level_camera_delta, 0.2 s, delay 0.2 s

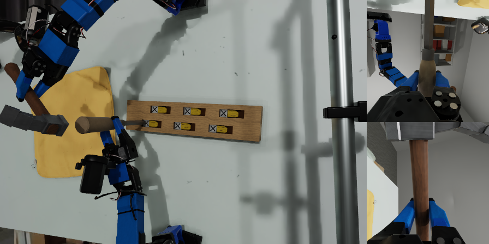R -470 366 48, -62 -1 -78, -15 -98 14, 16. L -393 519 -15, -30 1 95, -95 4 -30, 29. Camera 699, -38 93 -1, 93 38 0

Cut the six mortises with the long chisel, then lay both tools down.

R500494501494500498484 L500500500500500500471
